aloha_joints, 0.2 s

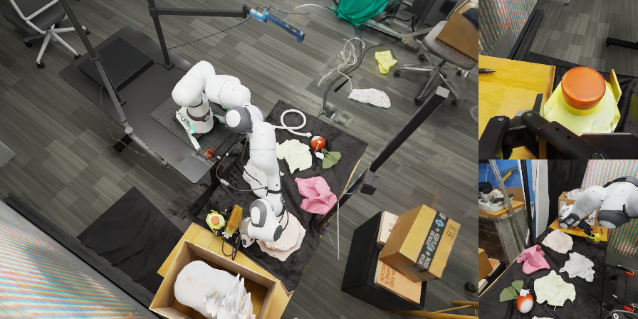R joints 10 74 -48 -73 7 92 -53, 451 -348 59, -79 -29 -55, -35 94 0, 88. Camera 800 -582 1508, -30 34 -89, 75 67 0
[0.171, 1.296, -0.837, -1.273, 0.129, 1.604, -0.917, 1.00]

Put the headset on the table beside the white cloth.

[0.202, 1.227, -0.872, -1.298, 0.126, 1.568, -0.948, 1.00]
